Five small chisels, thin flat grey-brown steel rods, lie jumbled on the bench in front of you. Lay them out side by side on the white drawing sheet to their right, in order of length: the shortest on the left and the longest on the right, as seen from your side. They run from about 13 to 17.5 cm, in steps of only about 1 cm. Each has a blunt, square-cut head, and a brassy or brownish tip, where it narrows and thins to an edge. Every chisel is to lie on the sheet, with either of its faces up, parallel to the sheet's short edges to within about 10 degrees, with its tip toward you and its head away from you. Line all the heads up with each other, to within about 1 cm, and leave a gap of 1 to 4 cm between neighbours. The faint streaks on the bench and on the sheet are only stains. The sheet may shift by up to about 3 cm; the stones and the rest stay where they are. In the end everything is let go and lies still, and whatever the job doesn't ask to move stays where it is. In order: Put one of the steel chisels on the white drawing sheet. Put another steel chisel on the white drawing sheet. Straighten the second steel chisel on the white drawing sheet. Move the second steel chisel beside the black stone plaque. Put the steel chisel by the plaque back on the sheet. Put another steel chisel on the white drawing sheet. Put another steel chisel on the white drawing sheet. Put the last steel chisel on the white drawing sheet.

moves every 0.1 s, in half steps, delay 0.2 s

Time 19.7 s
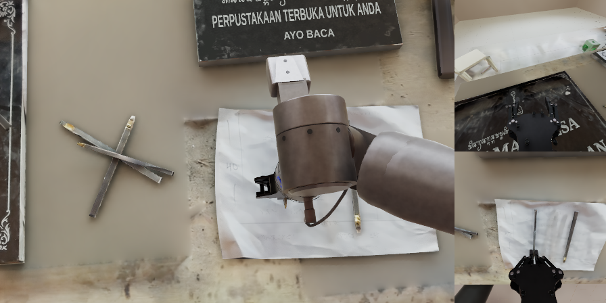C577 R520690282500600501600500506004e580586246 L364661324515556581598502480071e374653197

R501504498
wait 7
R499502497
R500504493
R500506493
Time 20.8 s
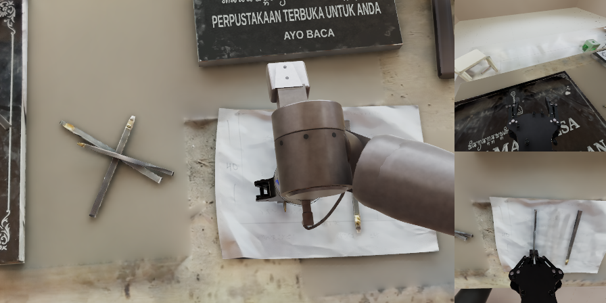C577 R520693281500600500600500506004e579587247 L364661324515556581598502480071e374653197

R499504495
R499502497499500502514
R501498498500500500514
R503498499500500500511
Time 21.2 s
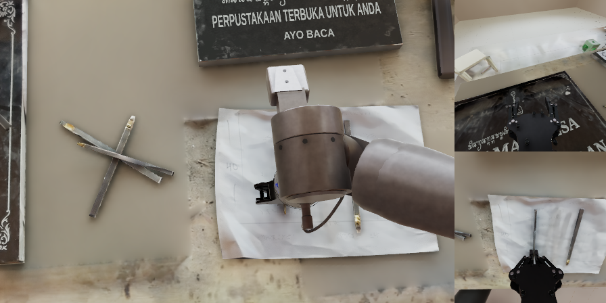C577 R520693280500600500600500506005e579587247 L364661324515556581598502480071e374653197

hold
hold
hold
hold
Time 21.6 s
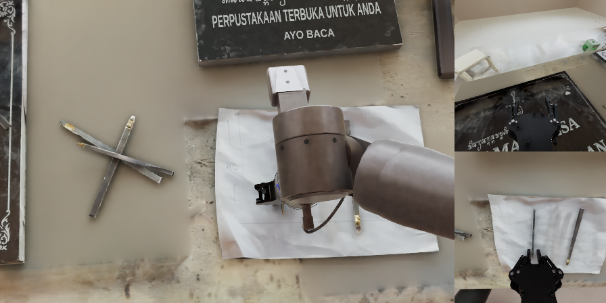C577 R520693280500600500600500505016e580587246 L364661324515556581598502480071e374653197

R500494500
R500488500
R499484502
R499484502
R499490509500500500492
R499496513500500500492
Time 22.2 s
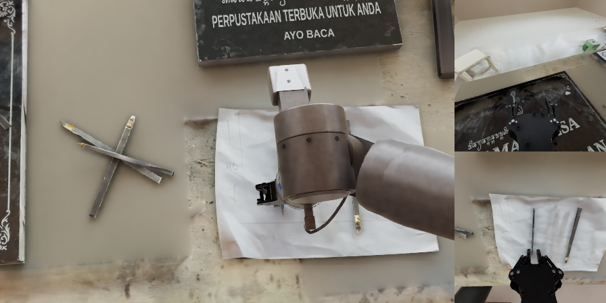C577 R520692280500600500600500506016e580587246 L364661324515556581598502480071e374653197

R501498519500500500495
R499498518
R501498519
R498498515
